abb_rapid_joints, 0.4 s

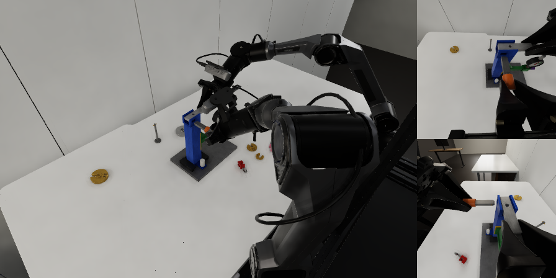R joints 26 132 -111 62 61 -94, 418 70 210, -3 87 -48, 100 4 0, 20. L joints -45 86 -46 61 35 -92, 324 131 206, 71 2 -71, 2 -100 0, 19. Camera -30 517 686, 50 -52 -69, -72 -69 0
T_ROB_R: MoveAbsJ [26.0,131.9,-110.8,62.5,61.3,-94.1], vmax, fine, tool0;
T_ROB_R: g_MoveTo 19.9;
T_ROB_L: MoveAbsJ [-45.4,85.6,-46.2,60.5,34.8,-91.6], vmax, fine, tool0;
T_ROB_L: g_MoveTo 18.7;

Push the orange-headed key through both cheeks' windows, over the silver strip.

T_ROB_R: MoveAbsJ [26.1,132.4,-110.0,62.7,60.4,-95.5], vmax, fine, tool0;
T_ROB_R: g_MoveTo 0.0;
T_ROB_L: g_MoveTo 0.0;
